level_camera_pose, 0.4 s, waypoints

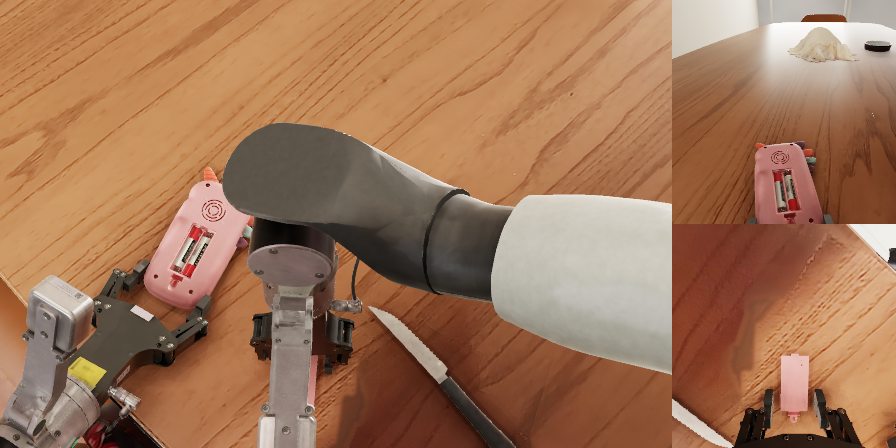R -30 829 226, -1 99 -13, -100 0 6, 39. L -159 825 288, 47 38 80, 86 0 -50, 63. Camera 844, 0 92 40, 100 0 0
R493707307499599487400500506039 L460706322547538580586500450063

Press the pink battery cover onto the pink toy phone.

R492707307499599487400500506037 L460706322547538580586500450053
